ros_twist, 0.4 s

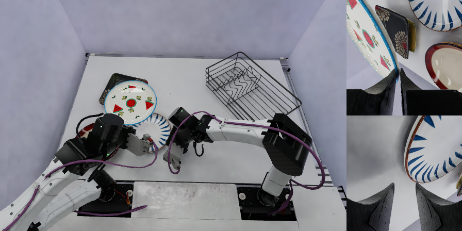R 236 47 53, 15 46 -87, 29 82 49, 32. L 204 246 194, 73 -23 -64, -61 20 -77, 6. Camera -155 44 851, 52 1 -85, 3 -100 0

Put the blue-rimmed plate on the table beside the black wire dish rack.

right_twist: {linear: {x: -0.001, y: 0.000, z: -0.001}, angular: {x: -0.02, y: 0.00, z: 0.01}}
right_gripper: {position: 0.031}
left_twist: {linear: {x: -0.002, y: 0.000, z: -0.005}, angular: {x: -0.01, y: 0.03, z: 0.00}}
left_gripper: {position: 0.000}
